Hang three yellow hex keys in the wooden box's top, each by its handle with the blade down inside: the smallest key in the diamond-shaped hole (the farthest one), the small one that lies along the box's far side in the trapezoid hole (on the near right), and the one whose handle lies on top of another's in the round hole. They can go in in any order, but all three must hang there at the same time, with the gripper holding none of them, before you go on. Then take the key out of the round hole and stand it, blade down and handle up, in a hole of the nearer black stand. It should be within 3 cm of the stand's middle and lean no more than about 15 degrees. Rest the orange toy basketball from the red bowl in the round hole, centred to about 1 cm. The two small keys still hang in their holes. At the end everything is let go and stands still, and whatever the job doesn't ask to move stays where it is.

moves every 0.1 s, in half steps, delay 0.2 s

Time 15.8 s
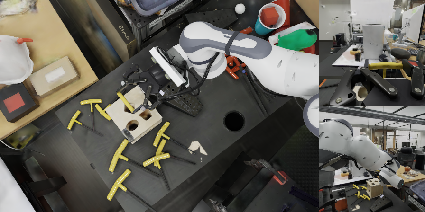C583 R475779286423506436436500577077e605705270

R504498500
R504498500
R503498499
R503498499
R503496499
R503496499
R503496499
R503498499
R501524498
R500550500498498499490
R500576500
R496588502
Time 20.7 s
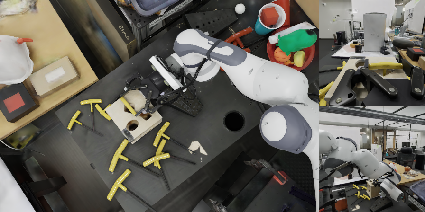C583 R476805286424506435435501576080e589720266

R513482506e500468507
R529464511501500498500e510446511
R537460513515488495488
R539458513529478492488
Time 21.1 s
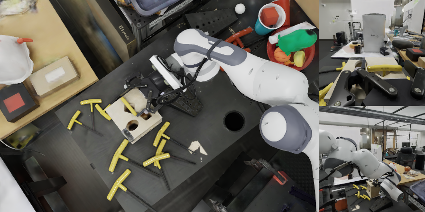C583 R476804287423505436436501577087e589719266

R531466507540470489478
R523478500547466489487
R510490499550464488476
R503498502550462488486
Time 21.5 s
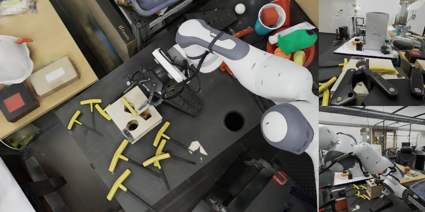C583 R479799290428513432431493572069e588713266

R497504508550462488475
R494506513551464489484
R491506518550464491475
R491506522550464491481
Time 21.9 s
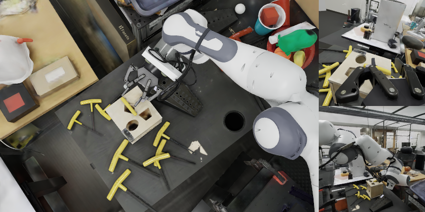C583 R478798291440532426420481557047e581707265

R490504524550464491490
R490504527551464489500
R490502527551464489500
R488500530551466489500
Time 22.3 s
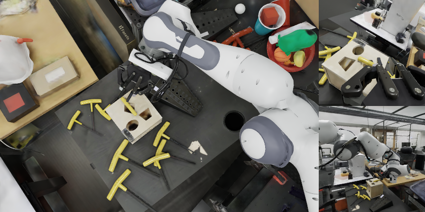C583 R474798293454551427411473537024e573705262

R487500532550466491500
R485502535550466491500
R483506534553466491500
R481508535553466491500
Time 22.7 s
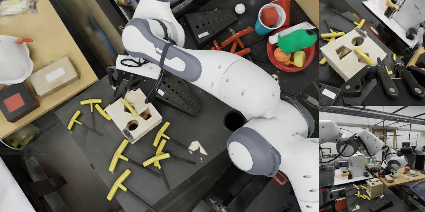C583 R470797295468568434406470515024e565703258

R478510531552466492500
R479510530552466492500
R479512527552466492500
R480516525552466492500
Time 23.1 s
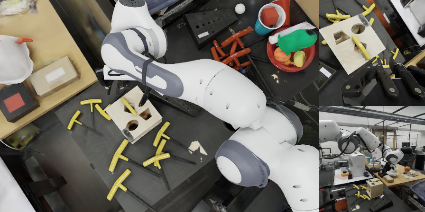C583 R465798298480583447404472493024e558701253

R479520515550466491500
R479526508550466491500
R476538492550464491500
R472548480550464491500
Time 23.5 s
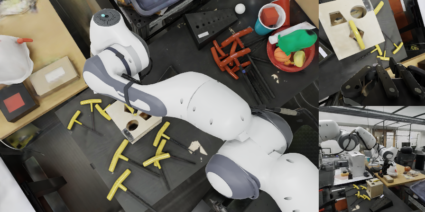C583 R458801300489594466406479472024e552699248

R472558469546466491500
R475562461540470492500
R478562460536474492500
R490544478526484495500
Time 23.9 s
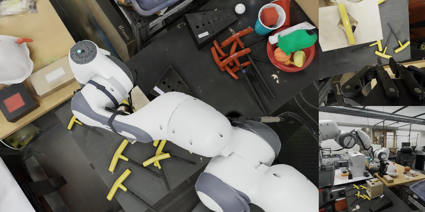C583 R451809296496599487412491453024e546698241

R492546486526484495500
R494548494527484498500
R493552496528484496500
R494548494524486499500
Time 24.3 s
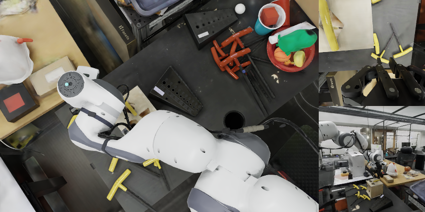C583 R447816290500600500417500444024e541698235

R498544499519488500500
R504538505514492500500
R507532511512494500500
R508528514510496499500
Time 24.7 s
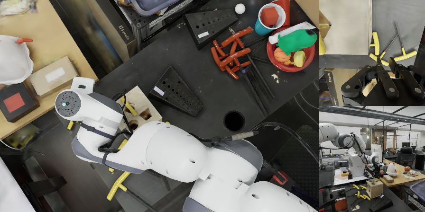C583 R446823288501599510421507439024e539701232

R504526512509496501500
R501526510509496501500
R498526511511494502500
R498526511511494502500
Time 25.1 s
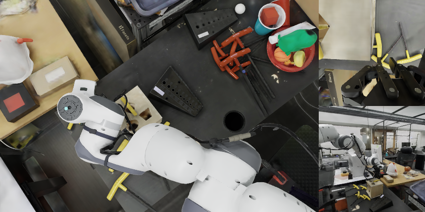C583 R447826288502599512422509438025e538703231

R496520510508496503500
R496514510508498503500
R495508511505498503500
R495506511505498503500
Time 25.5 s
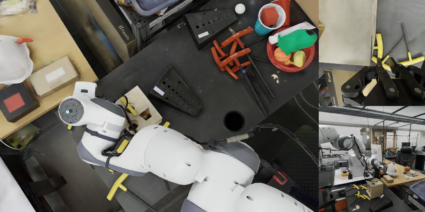C583 R447829288502599514423511437025e538704231

R496506510505498503500
R497508508505498503500
R499508509
R499508509
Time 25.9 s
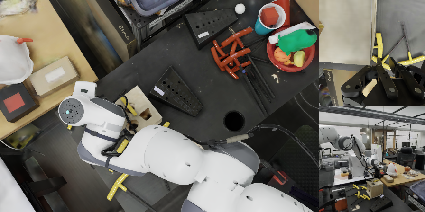C583 R447828288502599515423511437025e538705231

R499508509
R500508507
R500508507
R500508507
R500508507
R502528508
R505546508
R504544505
R500546507500500500500
R499540509
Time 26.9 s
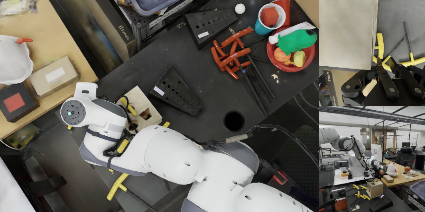C583 R448832289501599516424511437025e538707231

R496538510
R499530509
R499526509
R502520508
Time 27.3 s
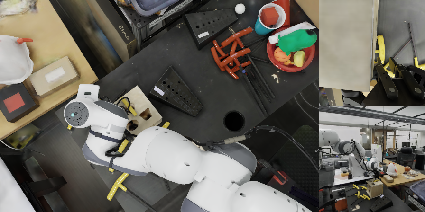C583 R448838289501599516423511437025e538713230

R502518508
R503514507
R503516507
R504518505
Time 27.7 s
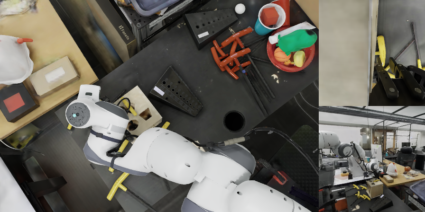C583 R448841289500599517423511437025e539718230

R504516505
R504512505
R504506505
R503502502
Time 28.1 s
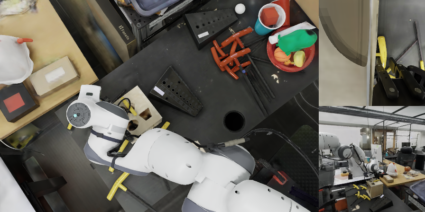C583 R448843290501599517423511437025e540721229

R503500502
R503498502
R504500500
R504500500
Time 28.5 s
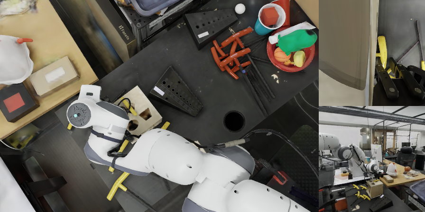C583 R448844290500598517423511438025e540722229

R507500500
R507500500
R507500500
R507500500
R506500499
R507500500
R504500500
R504500500
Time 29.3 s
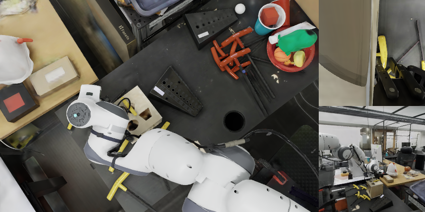C583 R448844290501598517423511437025e540723229

hold
R504500500497498498475
R504500500497498498475
R503500499498498499479
R503500499497498501486
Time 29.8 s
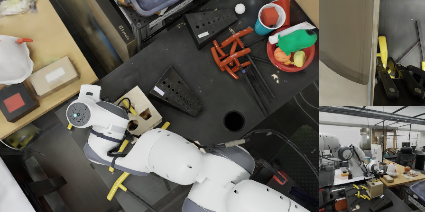C583 R448844290501598517423512437018e540723229

R503500499497498501486
R503502499497498501486
R503480495494498501490
R505460489492500502490
R492426486486500508490
R484398481480500513490
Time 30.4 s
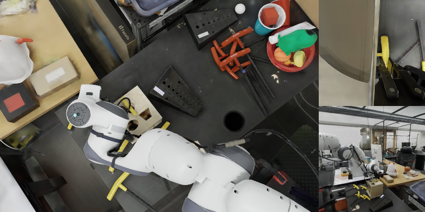C583 R448843290501598517423512437014e540721230

R468372475472502523490
R459360472467502531490
R453356469463502536490
R452358468462502538490
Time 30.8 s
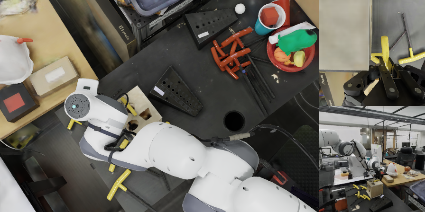C583 R443832291493599511421501438014e540712233

R457364466462500538490
R457368466464500539490
R473372467466500540490
R486376470467500538490
